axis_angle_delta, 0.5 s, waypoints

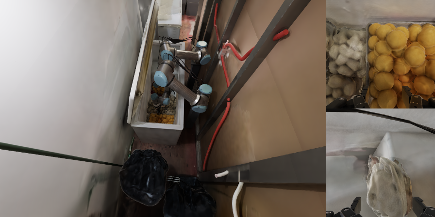R 405 -295 337, -29 -90 -33, 14 30 -94, 87. L 420 325 353, -17 13 -98, 1 99 13, 59. Camera 330 1027 1851, 3 -45 -89, -100 -7 0

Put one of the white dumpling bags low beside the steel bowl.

right position: -0.1 0.5 -1.6; rotation: -0.17 0.79 0.59 3.7; gripper: 8.8
left position: 0.0 0.0 0.0; rotation: 0.29 0.95 0.07 0.1; gripper: 5.9
